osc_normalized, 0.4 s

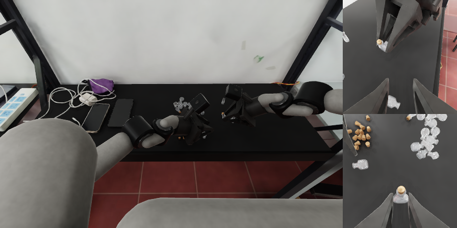R 480 -130 58, 29 61 -74, 95 -29 13, 18. L 425 -57 68, 30 -86 -41, -94 -33 1, 30. Base. Camera 64 62 499, 70 1 -72, 1 -100 0

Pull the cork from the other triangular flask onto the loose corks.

[-0.077, -0.079, -0.044, 0.284, -0.028, -0.090, 0.73, 0.045, -0.305, -0.037, -0.007, -0.001, -0.004, 0.59, 0.000, 0.000, 0.000]
